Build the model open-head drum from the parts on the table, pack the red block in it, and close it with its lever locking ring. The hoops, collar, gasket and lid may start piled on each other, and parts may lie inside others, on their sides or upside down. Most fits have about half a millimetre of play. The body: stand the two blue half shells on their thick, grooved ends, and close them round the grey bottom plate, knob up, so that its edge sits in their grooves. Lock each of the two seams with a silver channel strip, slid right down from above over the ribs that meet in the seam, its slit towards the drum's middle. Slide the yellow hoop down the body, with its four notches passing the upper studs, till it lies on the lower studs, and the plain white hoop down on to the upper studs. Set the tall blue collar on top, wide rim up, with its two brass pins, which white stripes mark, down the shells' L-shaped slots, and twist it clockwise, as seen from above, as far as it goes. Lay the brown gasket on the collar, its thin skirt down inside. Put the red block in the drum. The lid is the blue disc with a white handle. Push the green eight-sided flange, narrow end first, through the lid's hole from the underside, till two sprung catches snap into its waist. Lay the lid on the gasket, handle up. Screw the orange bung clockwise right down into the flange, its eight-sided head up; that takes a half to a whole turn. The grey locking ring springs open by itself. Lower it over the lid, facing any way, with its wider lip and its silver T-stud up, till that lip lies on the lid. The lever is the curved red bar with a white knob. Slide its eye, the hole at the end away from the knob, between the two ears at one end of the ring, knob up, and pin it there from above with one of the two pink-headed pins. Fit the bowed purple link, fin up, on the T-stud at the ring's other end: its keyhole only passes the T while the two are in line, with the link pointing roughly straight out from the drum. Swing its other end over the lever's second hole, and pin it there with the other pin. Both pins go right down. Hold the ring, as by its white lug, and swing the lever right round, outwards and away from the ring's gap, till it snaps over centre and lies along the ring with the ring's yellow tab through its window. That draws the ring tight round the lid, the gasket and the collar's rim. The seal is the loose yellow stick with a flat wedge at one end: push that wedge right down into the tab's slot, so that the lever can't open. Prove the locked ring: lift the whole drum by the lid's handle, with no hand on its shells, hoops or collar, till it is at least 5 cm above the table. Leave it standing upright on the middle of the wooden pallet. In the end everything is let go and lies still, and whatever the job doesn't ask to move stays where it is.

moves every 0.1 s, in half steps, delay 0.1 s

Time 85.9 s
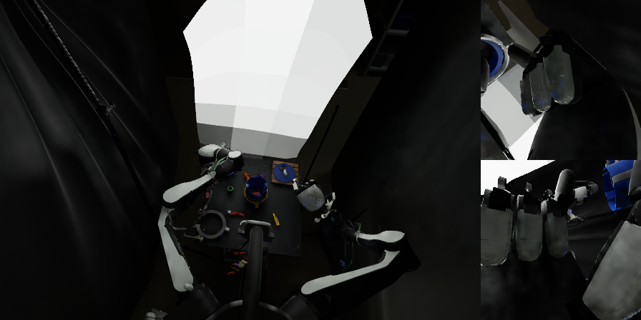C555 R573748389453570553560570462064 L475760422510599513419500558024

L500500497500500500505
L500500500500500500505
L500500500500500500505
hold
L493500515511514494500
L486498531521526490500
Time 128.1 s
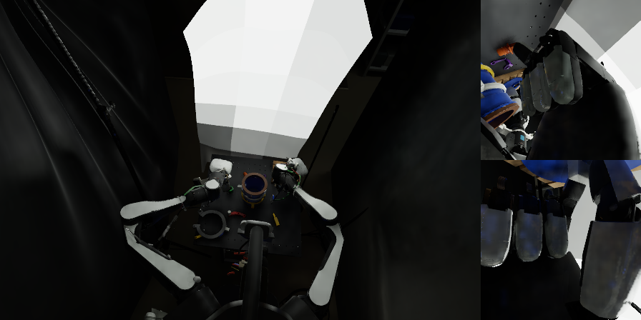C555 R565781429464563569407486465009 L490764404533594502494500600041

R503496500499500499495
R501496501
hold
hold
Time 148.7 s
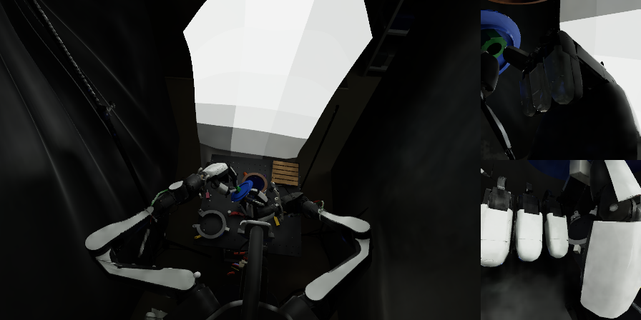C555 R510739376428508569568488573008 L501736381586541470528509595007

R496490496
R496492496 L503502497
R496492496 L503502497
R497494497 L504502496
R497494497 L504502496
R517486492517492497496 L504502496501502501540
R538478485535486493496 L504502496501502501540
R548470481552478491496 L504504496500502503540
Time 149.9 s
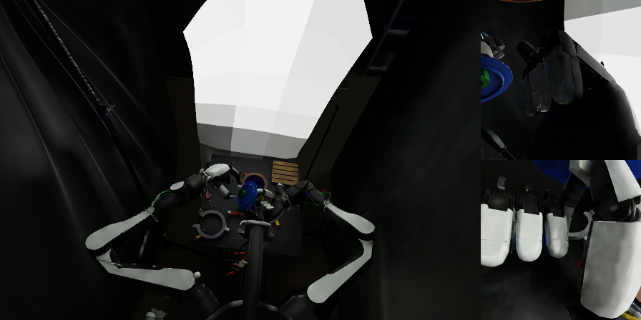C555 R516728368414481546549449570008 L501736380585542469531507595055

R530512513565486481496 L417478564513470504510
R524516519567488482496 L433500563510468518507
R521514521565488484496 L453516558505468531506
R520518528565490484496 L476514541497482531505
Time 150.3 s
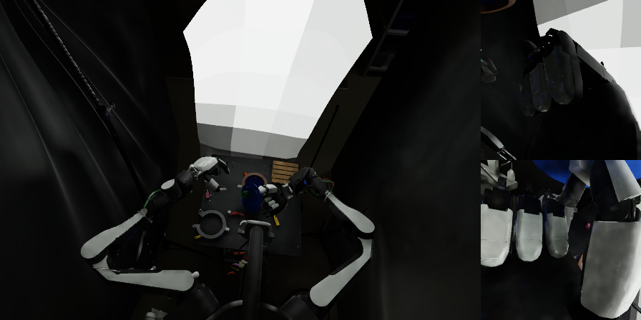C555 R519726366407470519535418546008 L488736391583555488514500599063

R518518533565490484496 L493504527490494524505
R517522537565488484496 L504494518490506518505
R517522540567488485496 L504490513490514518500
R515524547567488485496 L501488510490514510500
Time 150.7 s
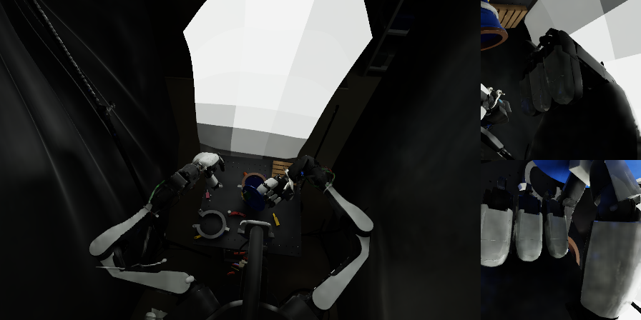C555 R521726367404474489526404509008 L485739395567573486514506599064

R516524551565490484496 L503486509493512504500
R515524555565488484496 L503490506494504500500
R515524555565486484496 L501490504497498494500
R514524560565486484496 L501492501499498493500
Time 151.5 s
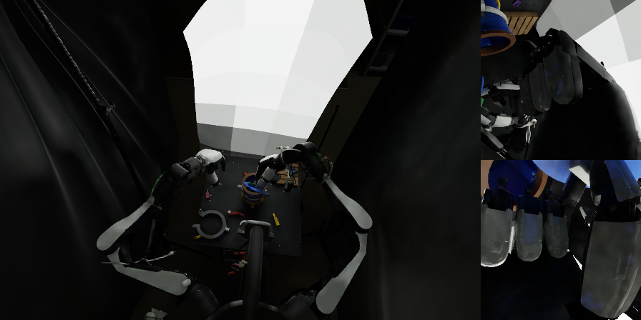C555 R524730382415520452521428433008 L485738396561576478521511597064

R513520568565484484496 L500496503
R511524562564482485496
R509528558562482486496
R502540548562478489496
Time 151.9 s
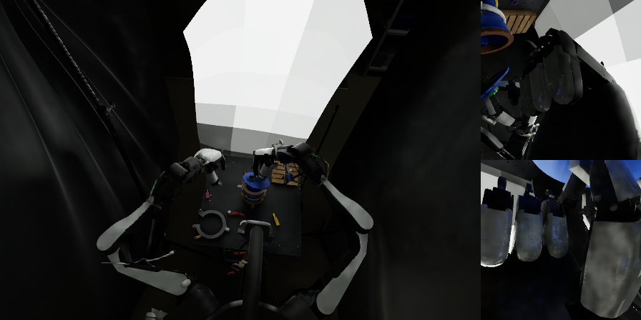C555 R524732392428550453530461413008 L485737396562575478520511597064

R497548540564476491496
R501564521541484493496
R508572506521492499496
R517564506508502500496
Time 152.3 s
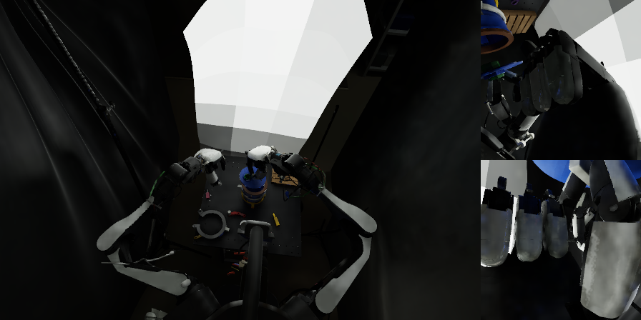C555 R520738396439569462545490411008 L485737396562575478520511597064

R524554510503508500496
R524542513500508500496
R522530514501506501496
R520522514501506501496
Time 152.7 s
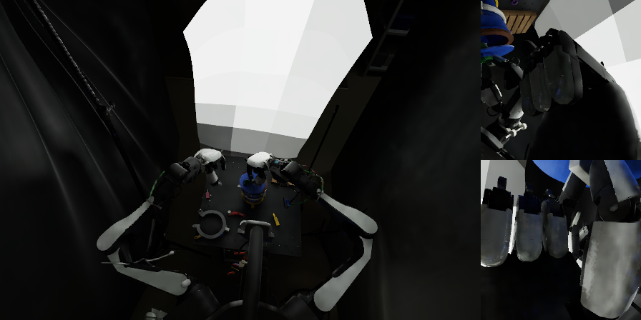C555 R521746395440570462545491411008 L485737396562575478520511597064

R521516516500508500496
R521514516500508500496
R520514514500508500496
R520512514501508501496
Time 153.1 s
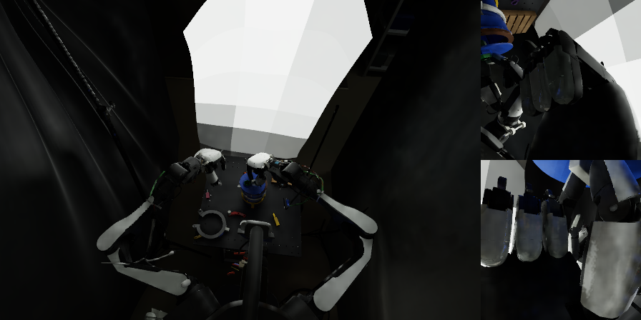C555 R521747395439570462545491411008 L485737396562575478520511597064

R520512514503506500496
R517510511
R511508506
R507504504
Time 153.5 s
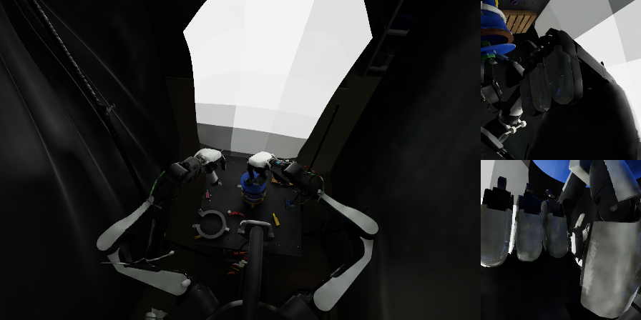C555 R522747396438570464544493410008 L485737396562575478520511597064

hold
hold
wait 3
R501502504502500487496
R501504507505500473496
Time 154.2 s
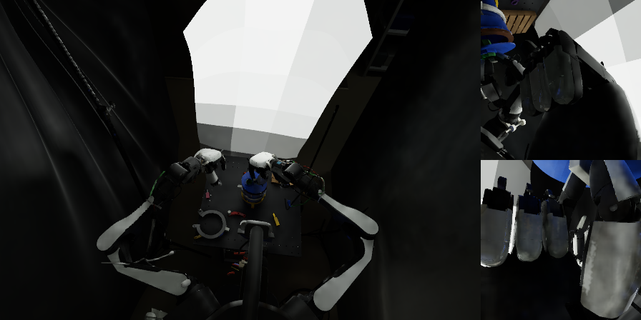C555 R523748397439571465543492410008 L485737396562575478520511597064

R499504504503500477496
R489494500503498492496
R490496498
hold
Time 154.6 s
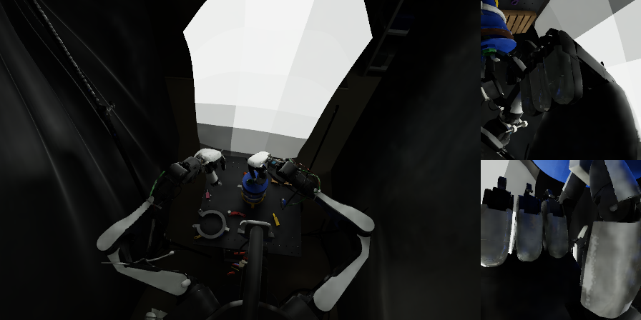C555 R524749398447577466541489410008 L485737396562575478520511597064

hold
hold
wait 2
R500508497500500494496
R499518493503500489496
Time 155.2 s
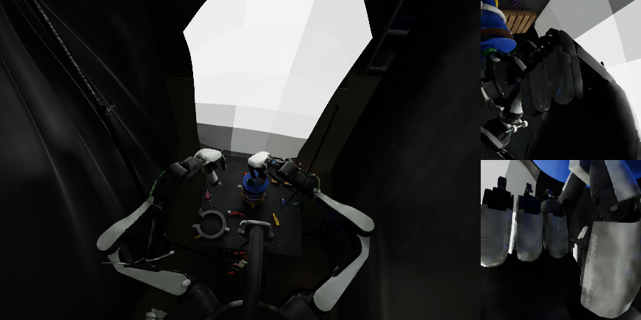C555 R524749398447578467541489409008 L485737396562575478520511597064

R499520496502498490496
R496518496
R493512496
R490508496
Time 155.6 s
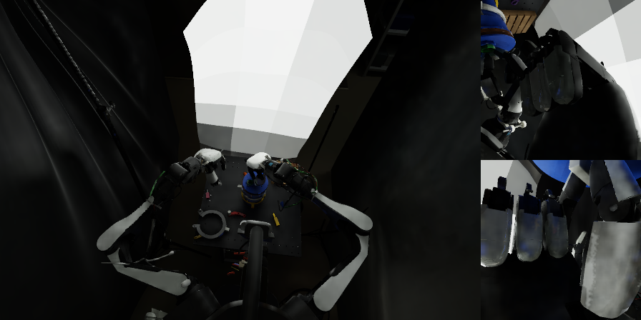C555 R524751397451581467541488409008 L485737396562575478520511597064

R494506497500500503496
R501506501499500504496
R506506503499500507496
R507508501496502510496
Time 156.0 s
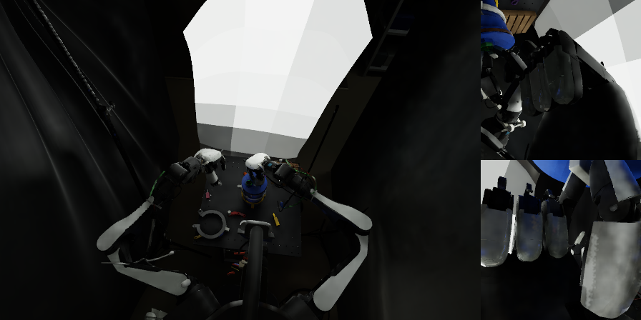C555 R523752397450580467541489410008 L485737396562575478520511597064

R507508501499502507496
R506506500
R503504500
hold
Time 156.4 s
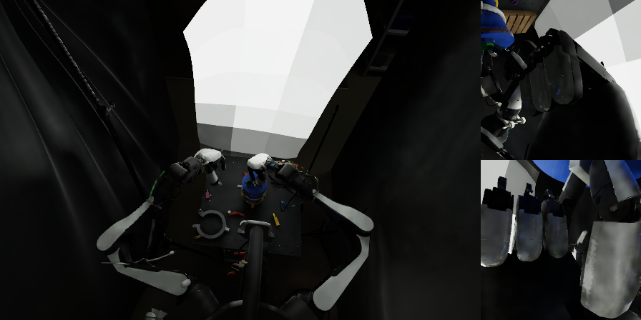C555 R523752398446577467541489409008 L485737396562575478520511597064

hold
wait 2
R503502500499500499520
R503502500499500499520
R500500500500500500515
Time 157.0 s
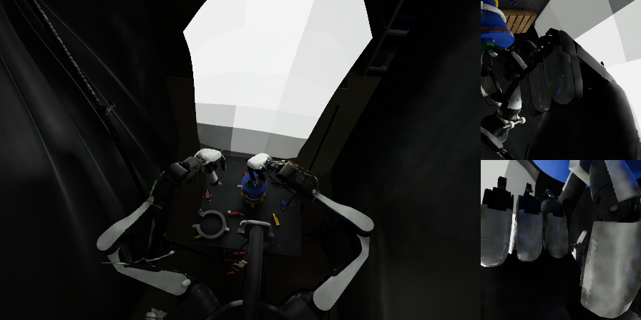C555 R523752398446577467541490409010 L485737396562575478520511597064

R499500499500500500509
R499500499499500499506
R500500500499500499505
R500500500500500500505
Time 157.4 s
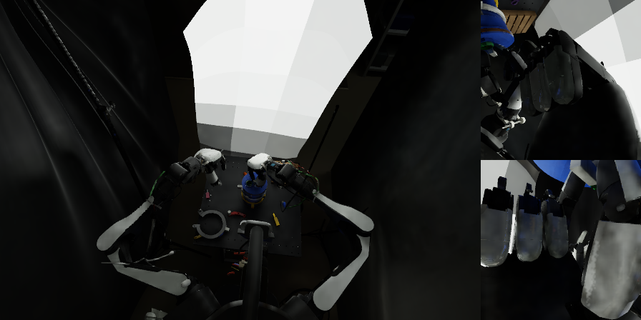C555 R523752398446577467541490409016 L485737396562575478520511597064

R503500500500500500505
R500494500500500500505
R496488499
R496490499
R499496499
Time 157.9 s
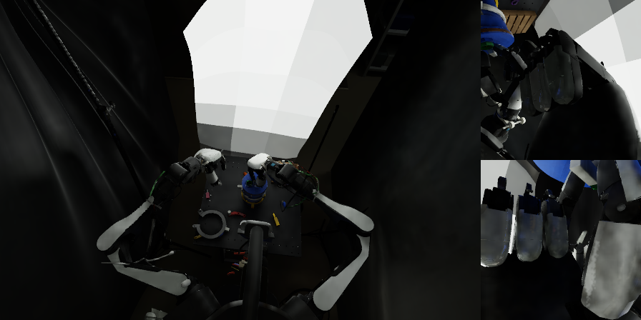C555 R524752397446577466541489409017 L485737396562575478520511597064

hold
hold
R504478504501498501505
R508458511501498501505
R535448533506514503505
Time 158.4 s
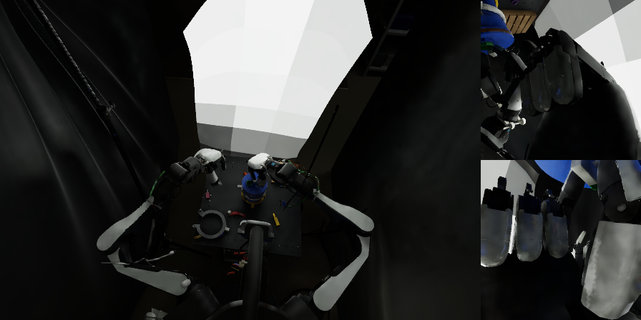C555 R524751397448578466542488410017 L485737396562575478520511597064

R563452553511526500500
R591490573524532499500
R601522586533534499500
R578546588540514500500
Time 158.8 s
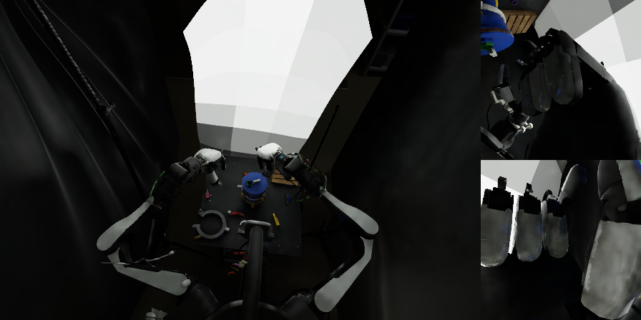C555 R534743408442580484527500404018 L485737396562575478520511597064

R552560584542494500500
R505578571533466499500
R478598558524444490500
R453614532503446494500
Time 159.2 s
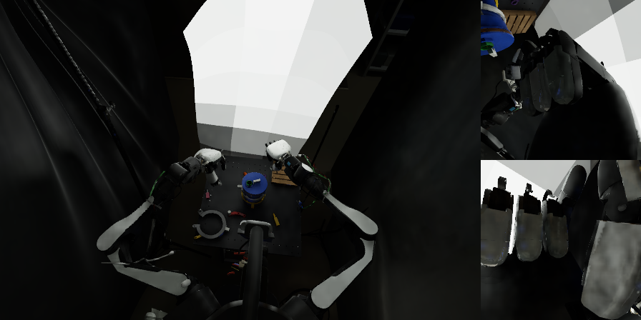C555 R543754424441581500533524409018 L485737396562575478520511597064

R450624515496448482500
R453608504494466486500
R453584498494482494500
R460554494494492500500
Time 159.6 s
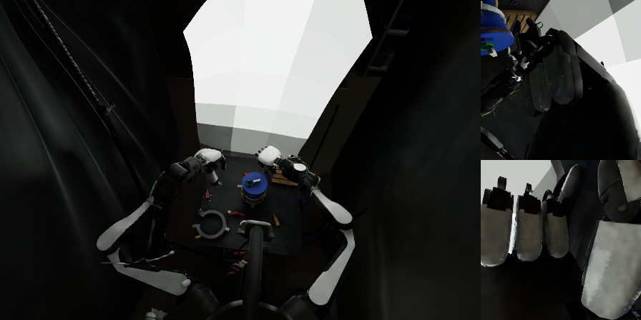C555 R537775427450585485557519420018 L485737396562575478520511597064

R473538495
R483518497
R493506499
hold
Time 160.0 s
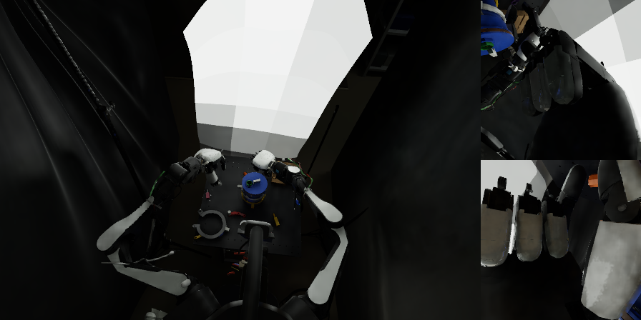C555 R532781427451585482560518422018 L485737396562575478520511597064

hold
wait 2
R494512497
R492522497
R489528497
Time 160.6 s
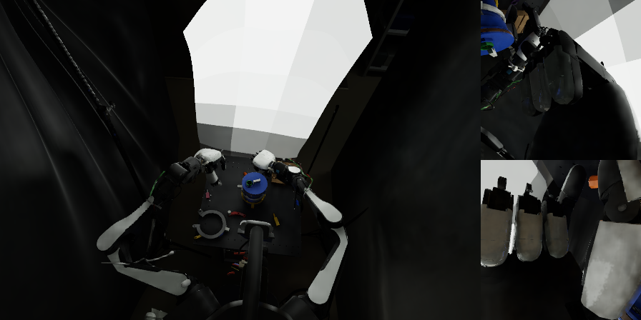C555 R532782427451585483559518422018 L485737396562575478520511597064

R484528496
R486520497
R489514497
R493508499
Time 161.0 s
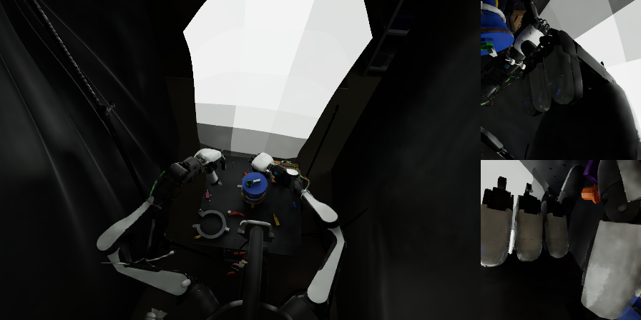C555 R531786427451585482559518421018 L485737396562575478520511597064

R494502500
R496500499
hold
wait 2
R497500500500498500479
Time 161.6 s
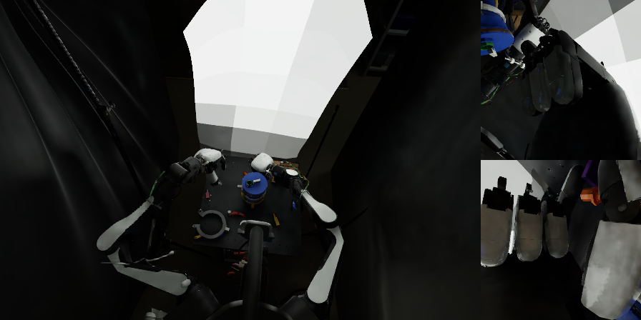C555 R530787427451585482559518421018 L485737396562575478520511597064

R499500499500498500479
R497500500500498500488
hold
hold
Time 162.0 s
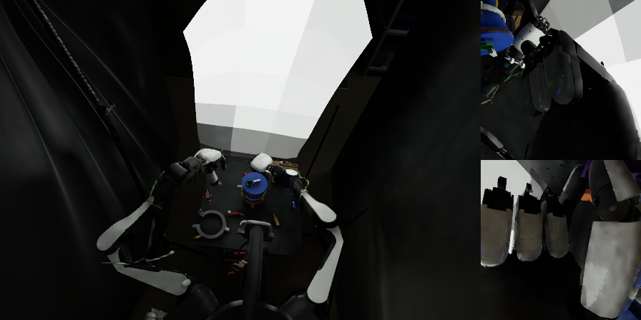C555 R530787427451585482560518422006 L485737396562575478520511597065

hold
hold
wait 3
R501474501 L514520517517506506467
R500448503501500501498 L528538534531510512467
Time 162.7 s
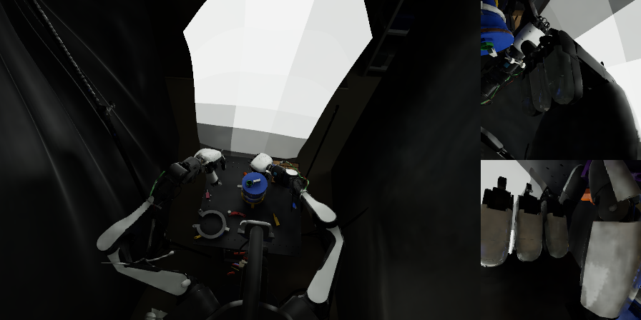C555 R530787426451585481560517422006 L485738397562576480520510597062

R511414506508500500498 L552572550541530519476
R521384513514500500498 L574592559542550523491
R540368506518498499498 L590598569542560520500
R554364501521496496498 L590592577544564516500
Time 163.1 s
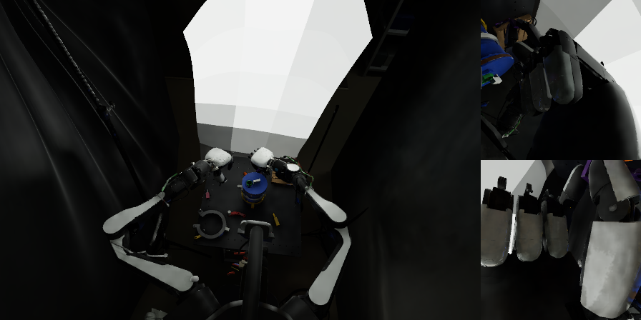C555 R530772426451586484561520424006 L493751408549586490539488591037

R558370474520492497498 L583578579541566516500
R557376452520488497498 L573568580538568519500
R545404417513480499498 L554566567528558520500
R532428390507474499498 L542570554520552523500
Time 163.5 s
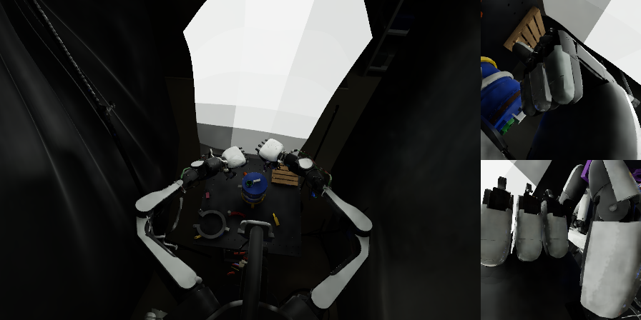C555 R538748421453588491567528431006 L506764422536593497574474561037

R515466370499468496498 L531568531508530517500
R503494363493464493498 L528560514503514506500
R491524363487460490498 L520536503
R483538365486456489498 L511516497
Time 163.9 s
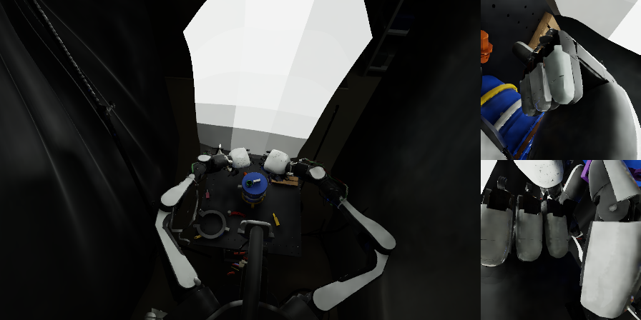C555 R539742398459589480581525447006 L510775428527596497586477546037

R472548368485452490498 L506504497
R465556370482450490498
R457560374482446493498
R455564379484442496498
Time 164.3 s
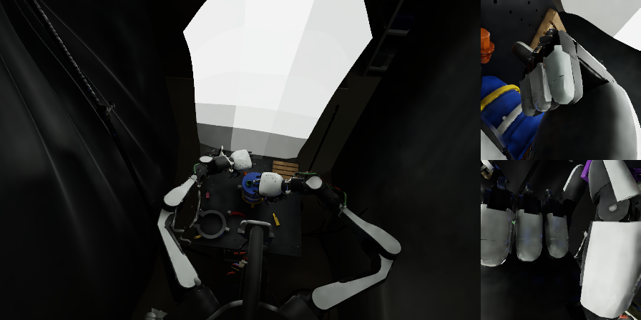C555 R533752374476589461595514473006 L511777427527596496586477545037

R443572391487440504498
R435580399489438508498
R427586417491446514498
R424592437494456517498
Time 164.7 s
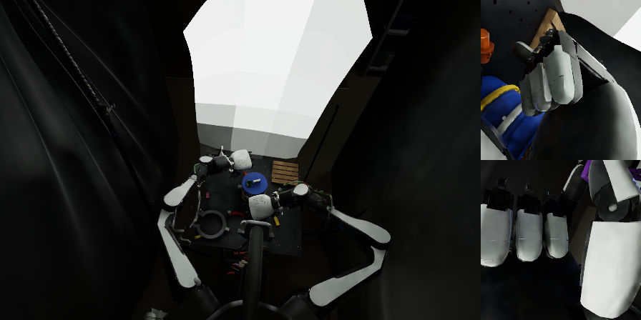C555 R523765356492587451598516512006 L511776427527596497586477545037

R441582457496474513498
R461570471496486507498
R482550484496494504498
R493540496
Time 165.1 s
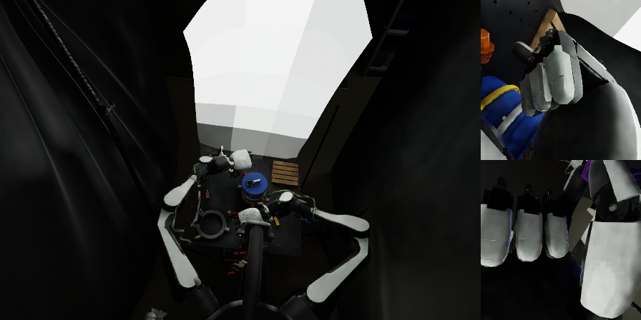C555 R514780349494586450593523528006 L511776427527596497586477545037

R497526497
R499518499
R497508497
R497504497
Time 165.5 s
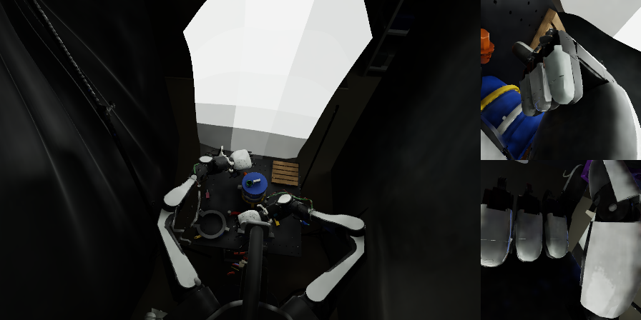C555 R514785349494586450593523528006 L511776427527596497586477545037

hold
hold
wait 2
R501504499499498499498
R501512499497496494498
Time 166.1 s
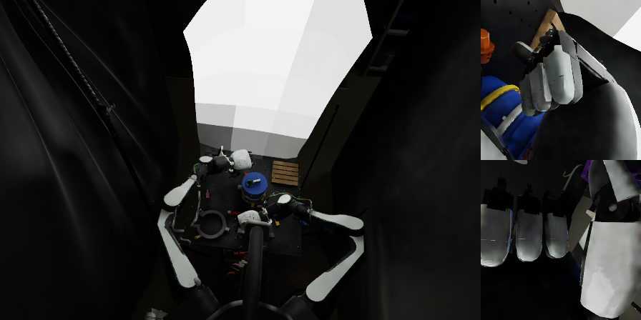C555 R513785349493586449593524528006 L511776427527596497586477545037

R501516499497494494498
R497510500
R500506500
R500506500
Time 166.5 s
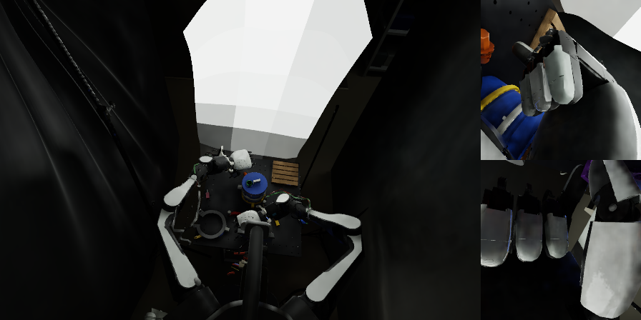C555 R513786349496584446593523530006 L511776427527596497586477545037

R501506501
R501506501
R501506501
R503506500
R503506500
R501504501501500499519
R501504501501500499519
R501504501501502499514
R501498499497502500508
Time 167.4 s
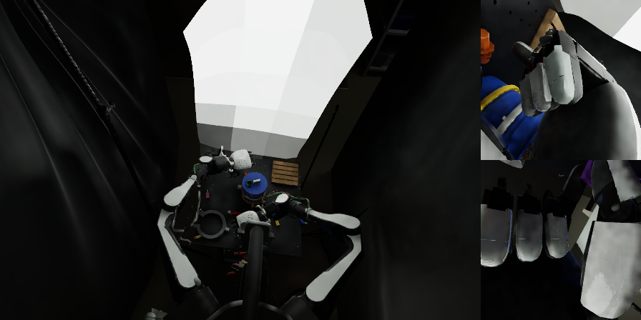C555 R513787349497585448593522531010 L511776427527596497586477545037

R503500500497500500506
R503500500499500499505
R503500500500500500505
R503500500500500500505
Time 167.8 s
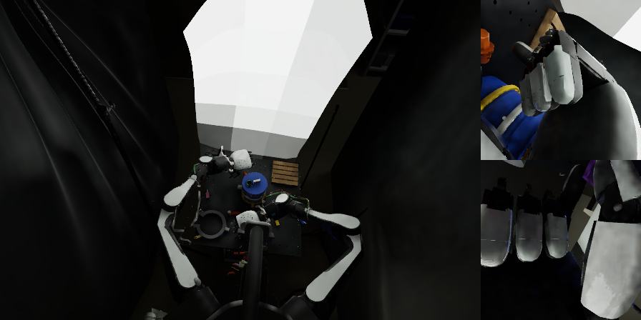C555 R513787349496585447593523530013 L511776427527596497586477545037

R501500499500500500505
R501500499500500500505
R501500499500500500505
hold
R504478507 L504510501
R507454516 L506520503500498500500
R528430523500516494500 L507524501
R545414523500532489500 L511526494
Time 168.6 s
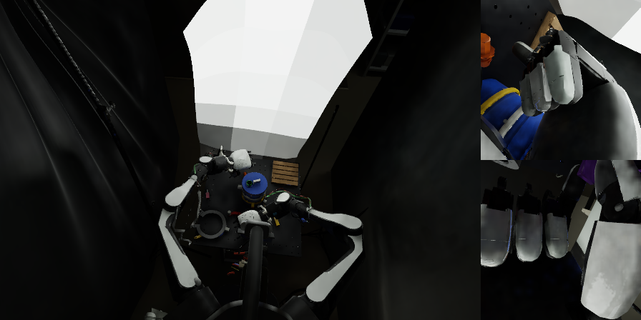C555 R516785349500584446594518528014 L511778428528596498586476546036

R560406542511546492500 L510514496
R569404564523552495500 L506508497
R564398583531550503500
R557396590537542509500
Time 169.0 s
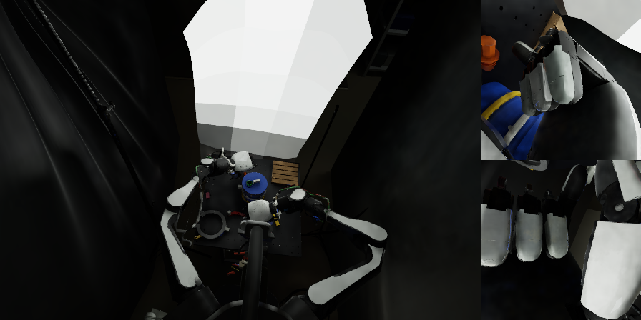C555 R527770357492588453599511502014 L512780428527596497586477546036

R550396588535536513500
R547396588535532513500
R550396585537530515500
R553396585537530515500
